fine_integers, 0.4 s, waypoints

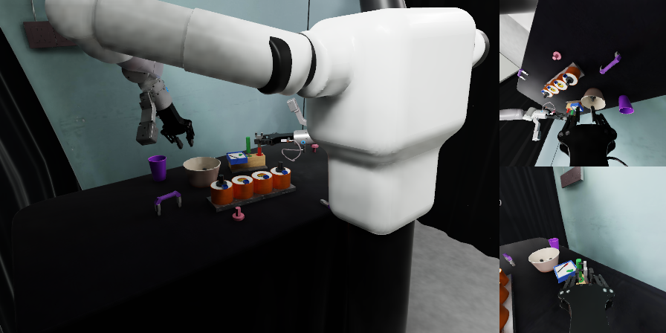R 632 -120 113, 68 72 -14, 73 -68 1, 26. L 473 227 209, 18 -43 -89, 63 74 -23, 29. Camera -438 532 525, 80 -46 -39, -50 -87 -1
63220,-12023,11324,-18694,-8187,-16341,2586,47277,22715,20930,8916,26320,-5146,2927

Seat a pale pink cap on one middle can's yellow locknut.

60283,-15348,12093,-18743,-8272,-16336,2728,36595,15982,11922,7327,29612,-1577,3042
